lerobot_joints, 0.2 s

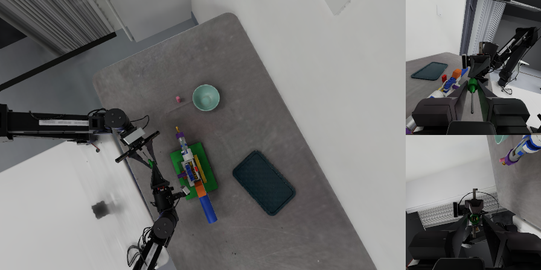R joints 37 84 33 55 -43 107, 247 30 228, 20 98 2, -26 7 -96, 31. L joints -22 70 33 28 59 -3, 246 44 228, 16 -98 -11, -96 -18 23, 19. Camera 413 -17 936, 5 10 -99, 88 -47 0
{"right_j1.pos": 36.8, "right_j2.pos": 84.2, "right_j3.pos": 33.2, "right_j4.pos": 54.7, "right_j5.pos": -43.3, "right_j6.pos": 107.1, "right_grip.pos": 36, "left_j1.pos": -22.0, "left_j2.pos": 70.5, "left_j3.pos": 32.6, "left_j4.pos": 28.2, "left_j5.pos": 59.5, "left_j6.pos": -3.5, "left_grip.pos": 22}

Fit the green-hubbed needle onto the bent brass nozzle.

{"right_j1.pos": 34.0, "right_j2.pos": 78.4, "right_j3.pos": 33.5, "right_j4.pos": 42.7, "right_j5.pos": -43.3, "right_j6.pos": 102.2, "right_grip.pos": 37, "left_j1.pos": -15.6, "left_j2.pos": 68.5, "left_j3.pos": 34.9, "left_j4.pos": 16.1, "left_j5.pos": 64.8, "left_j6.pos": -0.4, "left_grip.pos": 0}
